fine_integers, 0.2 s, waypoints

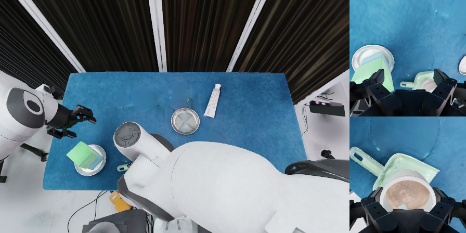R 308 98 69, 0 -1 -100, 77 -64 1, 83. L 396 315 185, -1 -31 -95, 51 -82 27, 85. Camera 166 -11 845, 39 -1 -92, 0 -100 1
30765,9808,6899,28358,13248,-31,8271,39581,31511,18538,27337,7411,-1289,8495

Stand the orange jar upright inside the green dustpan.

30961,10682,4163,28559,13038,49,4275,39573,31499,18547,27332,7417,-1302,8500
